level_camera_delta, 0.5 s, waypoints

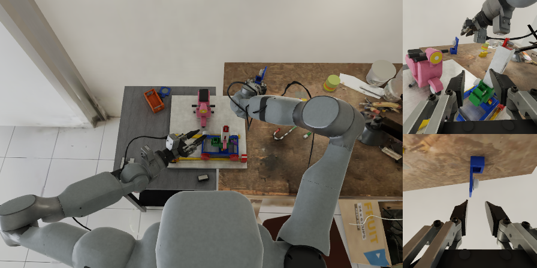R 228 1083 725, 29 59 75, -94 2 34, 28. L -14 1057 465, 77 19 61, 64 -31 -71, 36. Camera 1229, -1 91 40, 100 1 0

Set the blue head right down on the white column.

R526523547512506498501 L500500500500500500501
